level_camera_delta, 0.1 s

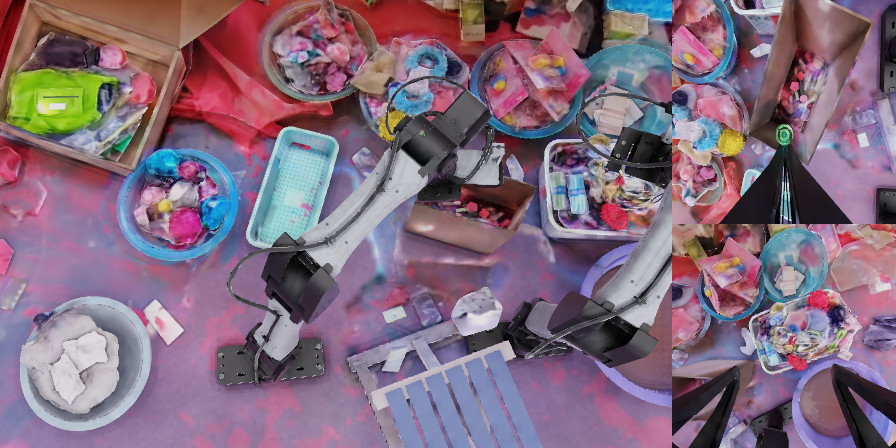R 507 874 383, 14 89 43, 94 2 -35, 98. L 198 953 384, 30 94 17, 1 17 -99, 5. Camera 1178, 1 95 30, 100 -1 0

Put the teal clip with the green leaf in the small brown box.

R500500500500500500500 L557504491501482495495
